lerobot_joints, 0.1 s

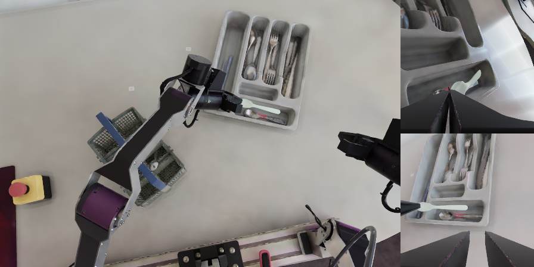R joints -30 50 48 -54 -27 1, 226 -341 218, 64 11 -76, -27 -90 -35, 15. L joints -37 140 108 -18 40 -13, 399 -162 90, 3 -81 -59, -66 -46 59, 2. Camera 147 -1 762, 26 -5 -96, -19 -98 0
{"right_j1.pos": -30.4, "right_j2.pos": 50.2, "right_j3.pos": 47.8, "right_j4.pos": -53.7, "right_j5.pos": -26.7, "right_j6.pos": 0.7, "right_grip.pos": 18, "left_j1.pos": -36.9, "left_j2.pos": 139.8, "left_j3.pos": 107.6, "left_j4.pos": -17.9, "left_j5.pos": 39.7, "left_j6.pos": -12.7, "left_grip.pos": 3}

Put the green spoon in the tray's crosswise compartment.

{"right_j1.pos": -30.4, "right_j2.pos": 50.2, "right_j3.pos": 47.8, "right_j4.pos": -53.7, "right_j5.pos": -26.7, "right_j6.pos": 0.7, "right_grip.pos": 19, "left_j1.pos": -37.5, "left_j2.pos": 142.1, "left_j3.pos": 108.7, "left_j4.pos": -16.5, "left_j5.pos": 40.4, "left_j6.pos": -13.0, "left_grip.pos": 0}
